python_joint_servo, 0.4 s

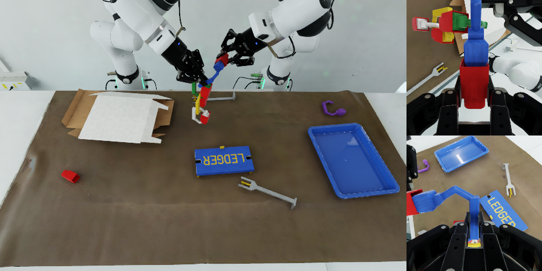R joints -20 -29 43 -126 65 123 -65, 435 -18 332, 20 68 -70, 91 -40 -13, 14. L joints -22 -23 -8 -122 -48 103 4, 347 49 353, -20 -67 -71, -24 -67 70, 31. Camera 1041 -46 876, -58 3 -82, 2 100 2
right.servo_j([-0.351, -0.504, 0.757, -2.199, 1.132, 2.150, -1.142])
right.gripper.move(0.014)
left.servo_j([-0.384, -0.393, -0.138, -2.131, -0.840, 1.797, 0.062])
left.gripper.move(0.031)

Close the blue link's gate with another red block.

right.servo_j([-0.351, -0.504, 0.757, -2.199, 1.132, 2.151, -1.141])
right.gripper.move(0.000)
left.servo_j([-0.380, -0.291, -0.142, -2.038, -0.832, 1.804, 0.069])
left.gripper.move(0.000)
